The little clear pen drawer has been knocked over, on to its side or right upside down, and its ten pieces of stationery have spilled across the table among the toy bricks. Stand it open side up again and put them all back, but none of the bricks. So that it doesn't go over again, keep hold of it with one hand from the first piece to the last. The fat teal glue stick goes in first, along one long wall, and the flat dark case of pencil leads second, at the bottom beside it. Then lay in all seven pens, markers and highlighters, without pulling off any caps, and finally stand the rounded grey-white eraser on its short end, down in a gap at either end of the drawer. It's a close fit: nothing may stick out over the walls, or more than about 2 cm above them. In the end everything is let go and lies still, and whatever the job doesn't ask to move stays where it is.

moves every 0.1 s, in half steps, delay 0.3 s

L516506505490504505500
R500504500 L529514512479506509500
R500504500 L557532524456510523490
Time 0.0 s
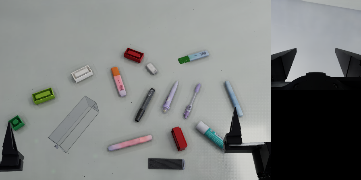C560 R567629312502502600401517502088 L417625302493498600402484493088

L574548533435512538490
R498504500 L594560540424522553486
R498504500 L593562542422524563491
L595568544419528575487
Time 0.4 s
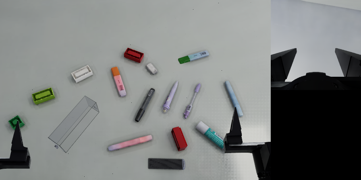C560 R567629312502502600401517502088 L423628305494515599404473498082

L601572549418534583491
L605576549418544591487
L609580551417550599491
L611582551421558605487
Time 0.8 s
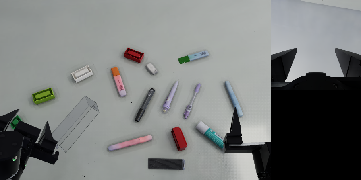C560 R567629312502502600401517502088 L438638312493554584421446529065

L615584552421564609491
L615586550422570615487
L615588550424576617491
L599588549430576616488
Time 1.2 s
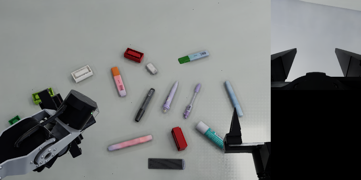C560 R567629312502502600401517501088 L454648319477577559468437570049

L583588548437574610492
L552574539455554579495
L520560529473530546500
L499528514489510519500
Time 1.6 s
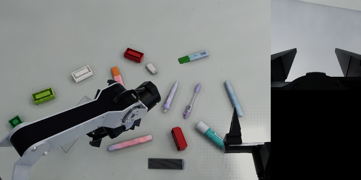C560 R567629312502502600401517501088 L469659326449573544535471589034

L495504508498500506500
L494498506
L494498504
L492502503
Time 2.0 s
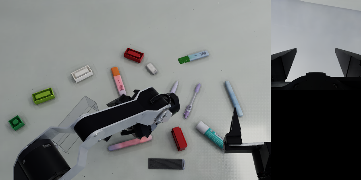C560 R567629312502502600401517501088 L474669330438565544557499582032

L492500503
L494500502
hold
hold
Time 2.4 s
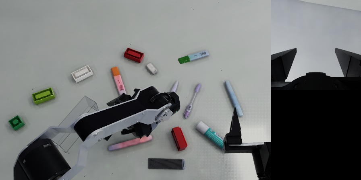C560 R567629312502502600401517502088 L474668330437564544557499582032

hold
L490508503
L480514507498500502500
L463528518
L452540525
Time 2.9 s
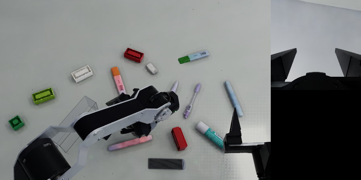C560 R567629312502502600401517502088 L473668330437564544557499582032

L457536521
L469526516
L487512507502498500469
L496504502502498498469
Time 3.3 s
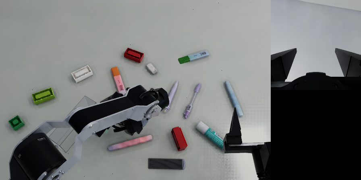C560 R567629312502502600401517502088 L467674334437564544557500582032

L500504500500500500484
hold
hold
hold
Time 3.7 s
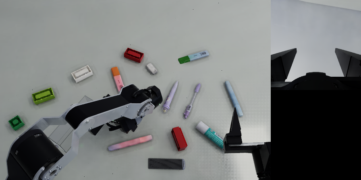C560 R567629312502502600401517502088 L464676336436563543556500583003

L502484500500500498499
L504464504502500496499
L504412504
L506368506
L506346504506498494499
L502348500511496493499
L493392486526478478499
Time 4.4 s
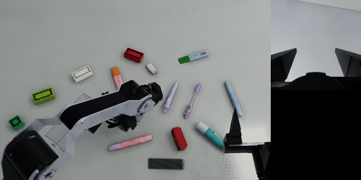C560 R567629312502502600401517502088 L464668335436564542556501583003

L487432477540464465499
L484468467549452455499
L482490463558444448499
L484498463558440444499
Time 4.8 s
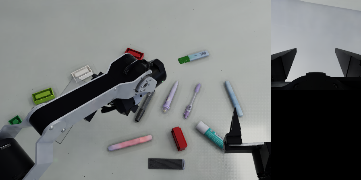C560 R567629312502502600401517502088 L463644335438565544545484588003

L483500461556440442499
L484498463556440442499
L485498461554438439499
L487500461550438439499
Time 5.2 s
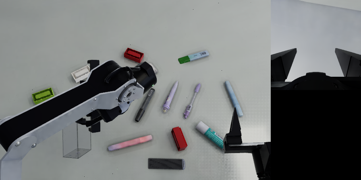C560 R567629312502502600401517502088 L460643329444569546492441580003

L487498461548438439499
L487498461548438437499
L489500461546438435499
L486500463542436435499
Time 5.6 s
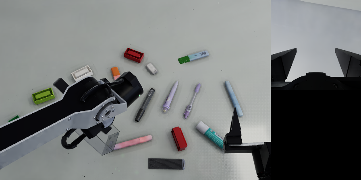C560 R567629312502502600401517502088 L457644322453573549433434535003

L486502463540436435499
L490514469531450448499
L494528476523462461499
L497546484511480479499
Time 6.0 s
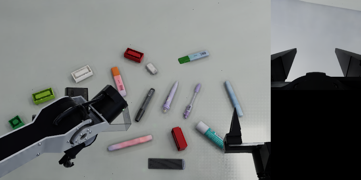C560 R567629312502502600401517502088 L454645316463576553407471477003

L499558490503496492499
L501566492
L500570494
L500570494
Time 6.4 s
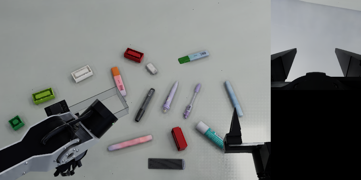C560 R567629312502502600401517502088 L452651313468577556412498453003

L500570494
L500568494
L502566496
L504548498500500498499
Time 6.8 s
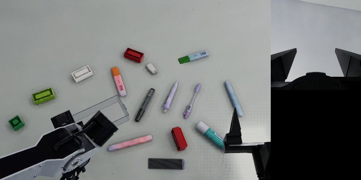C560 R567629312502502600401517502088 L452663312469577556412499453003

L504532498
L504514498
L506504498
L506500498
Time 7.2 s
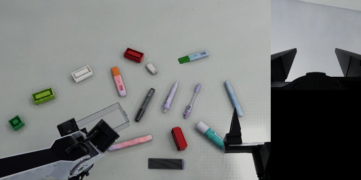C560 R567629312502502600401517502088 L452674312469577556412499453003

L506500500
L506500500
L504500498
L504500498
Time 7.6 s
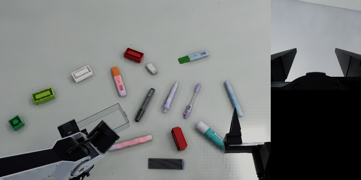C560 R567629312502502600401517502088 L452675312469577556412499452003

hold
hold
hold
L500498500502500500519
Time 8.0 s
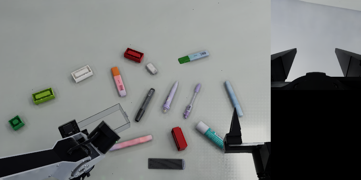C560 R567629312502502600401517502088 L453676312470577556412499453003

L500498500502500500519
L504488494502500498513
L511478491
L513462481496504498500
L514452475490508497500
L509458485475524490514
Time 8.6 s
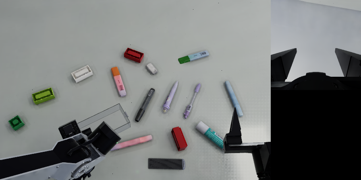C560 R567629312502502600401517502088 L454675312470577556412501452020

L502472496461540487514
R498508502488498495463 L487482507465548480519
R494514502479496491463 L485488509472554474512
R486542503449488477476 L485490509488560467518
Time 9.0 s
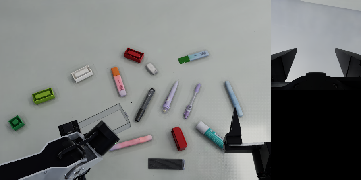C560 R567629312502502600401517502088 L457669306481586547406497467029

R480566505422480467494 L486496507498564466513
R478584507406474466500 L484498505514564467518
R476590506400470467500 L486500505526564466512
R474600502394464473500 L488500503542564467518
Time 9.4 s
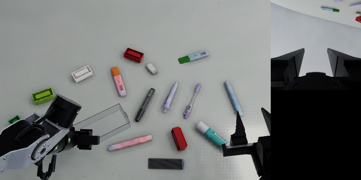C560 R565635312498526597404527491052 L458667308517593533402513514053

R470608498387458479500 L488502503552562469512
R472614494393458487500 L496508506558554476514
R475622490396460493500 L505514512557544482509
R483606491424472497500 L513518511539526489507
